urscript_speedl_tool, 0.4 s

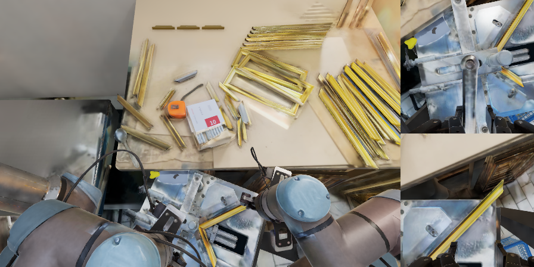R 180 669 45, 0 100 0, 93 0 -36, 52. L -88 586 -47, 0 100 0, 83 0 -55, 34. Camera 757, 1 92 40, 100 -1 0

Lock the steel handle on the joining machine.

speedl(in_tool([0.120, 0.047, -0.066, 0.01, 0.01, 0.00]), a=5) # right
rq_move(80) # right
speedl(in_tool([0.007, 0.016, 0.000, 0.00, 0.00, -0.91]), a=5) # left
rq_move(156) # left
